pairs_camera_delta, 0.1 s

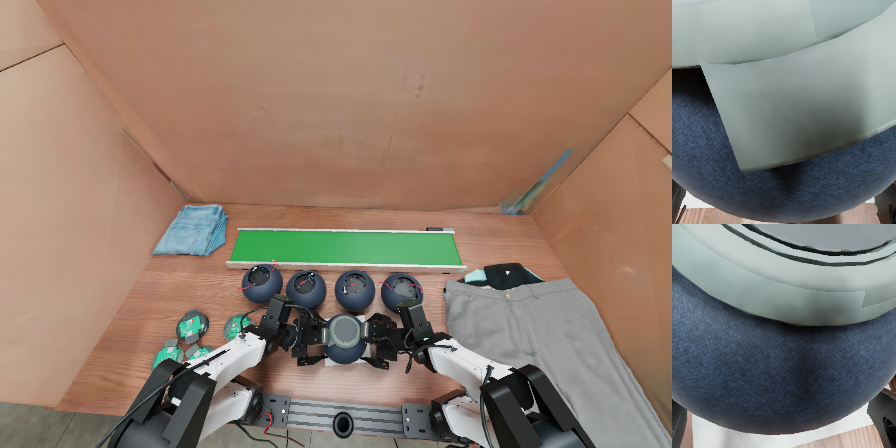R 87 347 754, -75 28 60, 11 -84 53, 93. L -38 344 758, 77 32 55, 4 84 -54, 94. Camera 850, -1 -65 -76

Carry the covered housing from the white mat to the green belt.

R: position x=-20 y=-43 z=-44 rotation rx=+3.1 ry=-7.4 rz=+0.9 grip=+1 | L: position x=+19 y=-43 z=-45 rotation rx=+3.6 ry=+7.4 rz=-1.0 grip=-1
